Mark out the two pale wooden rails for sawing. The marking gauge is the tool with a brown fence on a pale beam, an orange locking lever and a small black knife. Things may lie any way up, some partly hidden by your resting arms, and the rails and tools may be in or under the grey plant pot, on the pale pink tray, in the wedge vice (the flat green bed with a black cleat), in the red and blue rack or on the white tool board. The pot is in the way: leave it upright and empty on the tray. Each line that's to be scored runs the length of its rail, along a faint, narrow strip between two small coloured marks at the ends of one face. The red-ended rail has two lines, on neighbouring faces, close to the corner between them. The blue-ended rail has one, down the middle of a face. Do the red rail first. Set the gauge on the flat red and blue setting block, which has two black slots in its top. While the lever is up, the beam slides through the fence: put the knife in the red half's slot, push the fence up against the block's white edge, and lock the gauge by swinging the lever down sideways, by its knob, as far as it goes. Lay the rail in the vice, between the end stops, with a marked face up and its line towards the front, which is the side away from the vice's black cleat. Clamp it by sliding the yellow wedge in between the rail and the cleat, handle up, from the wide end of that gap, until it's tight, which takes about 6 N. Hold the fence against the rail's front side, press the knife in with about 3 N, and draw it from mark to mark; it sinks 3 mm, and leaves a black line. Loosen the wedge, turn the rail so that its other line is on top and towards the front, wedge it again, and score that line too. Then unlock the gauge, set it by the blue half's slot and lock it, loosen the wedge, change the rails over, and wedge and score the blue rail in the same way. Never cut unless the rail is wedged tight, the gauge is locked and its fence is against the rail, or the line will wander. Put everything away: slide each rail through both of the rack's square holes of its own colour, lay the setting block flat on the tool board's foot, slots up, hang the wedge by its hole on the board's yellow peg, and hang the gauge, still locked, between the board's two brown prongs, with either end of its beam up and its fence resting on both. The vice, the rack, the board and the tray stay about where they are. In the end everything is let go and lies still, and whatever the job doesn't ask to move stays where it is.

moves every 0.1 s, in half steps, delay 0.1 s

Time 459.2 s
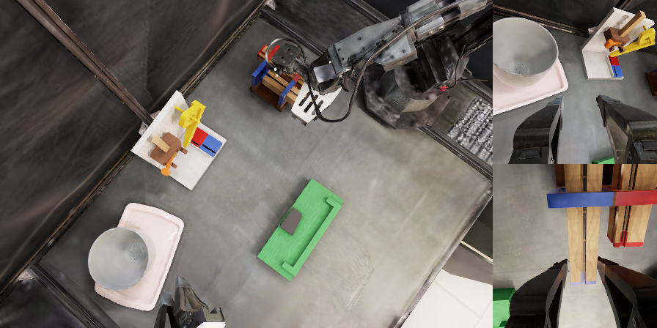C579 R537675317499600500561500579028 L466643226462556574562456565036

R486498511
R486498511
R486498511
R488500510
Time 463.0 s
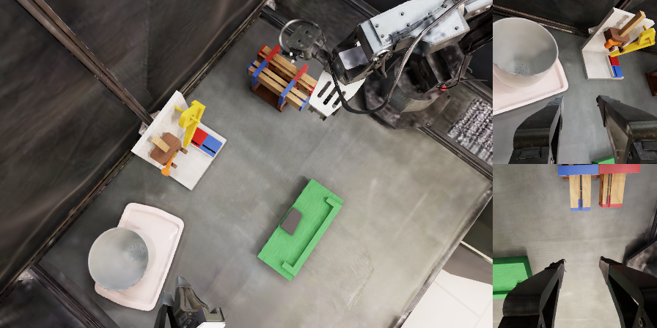C579 R542655312497600500562502579035 L466643226462556574562456565036

R524500491
R524502491
R524502491
R522502492
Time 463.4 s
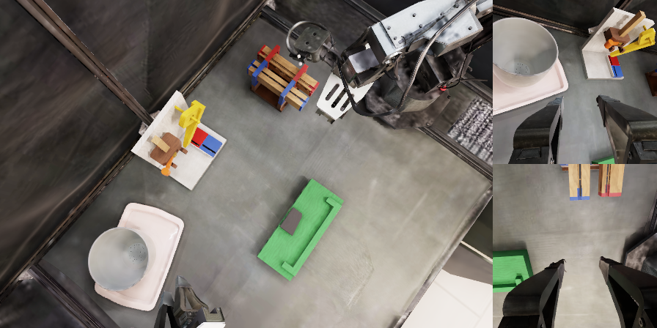C579 R544653310497600500562502579035 L466643226462556574562456565036

R519504495
R515508496
R512510498
R510510500
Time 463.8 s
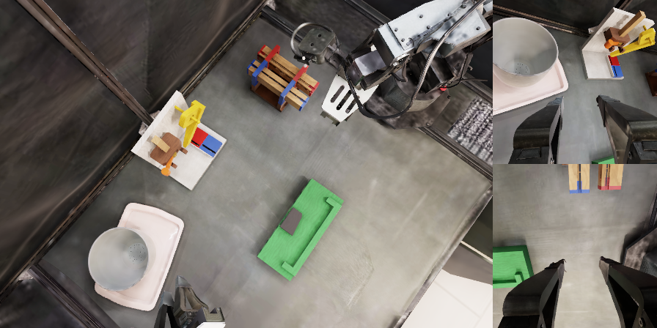C579 R546652309497600500562502579035 L466643226462556574562456565036

R508508501
R508510501
R508510501
R506508501
R506506501
R503504500
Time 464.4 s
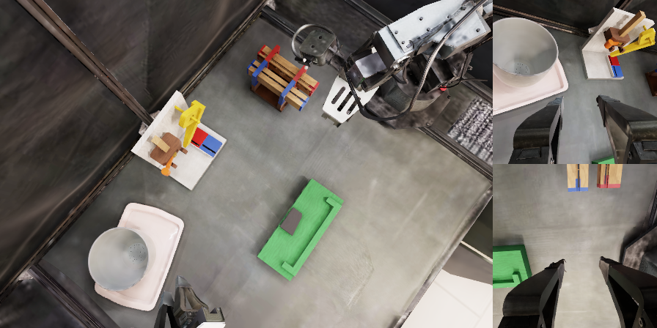C579 R546653309498600500561501579035 L466643226462556574562456565036

hold
hold
hold
hold
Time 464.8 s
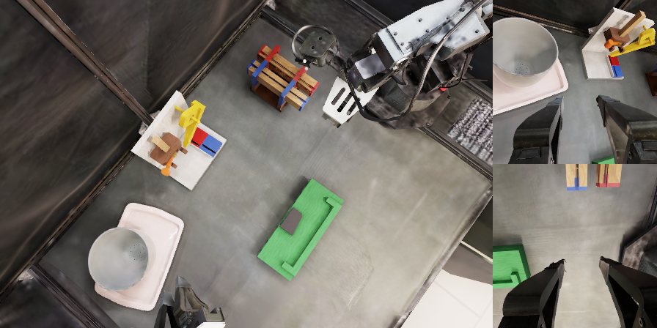C579 R547654309499600501561500579035 L466643226462556574562456565036

hold
hold
hold
hold
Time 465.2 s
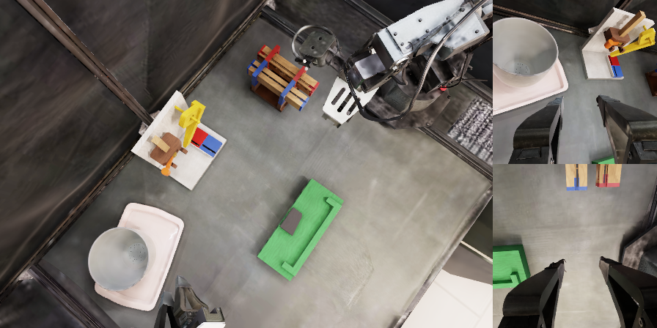C579 R547654309499600501561500579035 L466643226462556574562456565036

hold
hold
hold
hold
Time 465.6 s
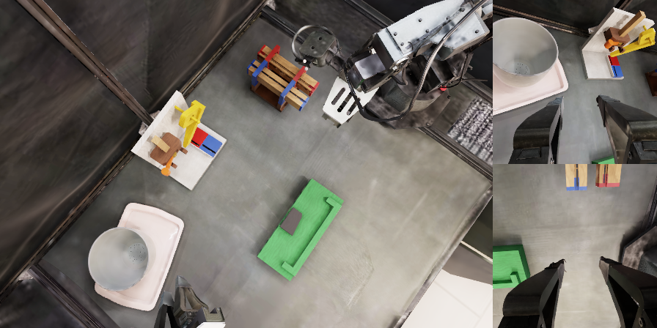C579 R547654309499600501561500579035 L466643226462556574562456565036

done
